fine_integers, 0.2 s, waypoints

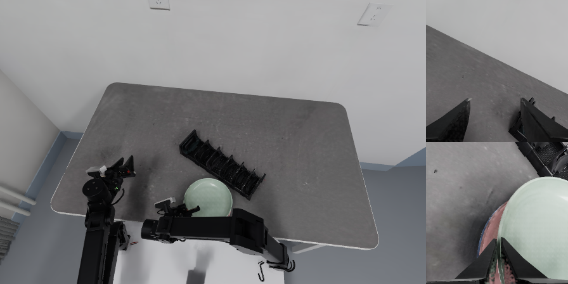R 145 76 85, 70 -6 -71, 31 -87 38, 3. L 262 303 208, 98 -10 -15, -1 -88 48, 44. Camera -93 -43 978, 52 3 -85, 10 -99 2
14483,7578,8476,26170,6492,10494,299,26220,30336,20753,20840,4366,17390,4406

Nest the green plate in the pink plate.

14343,7079,8328,25795,6454,10793,0,26201,30122,20542,20910,4218,17293,4466
